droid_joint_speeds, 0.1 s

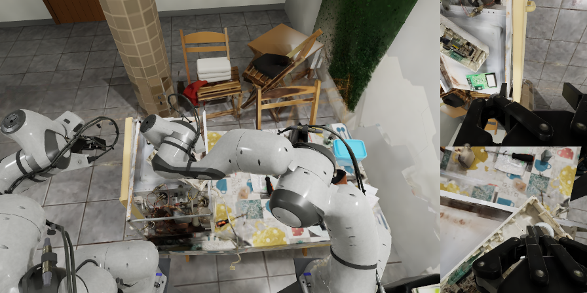R joints 53 31 5 -85 -18 100 -45, 399 140 388, 8 -37 -93, -95 -30 4, 8. L joints 7 -39 21 -151 0 131 14, 387 514 525, 36 -8 -93, -14 98 -14, 89. Camera -137 34 1319, 56 1 -83, 0 -100 -1

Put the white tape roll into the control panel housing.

[-0.01, 0.09, -0.01, -0.11, -0.02, 0.21, 0.07, 1.00, 0.00, 0.00, 0.00, 0.00, 0.00, 0.00, 0.00, 0.00]
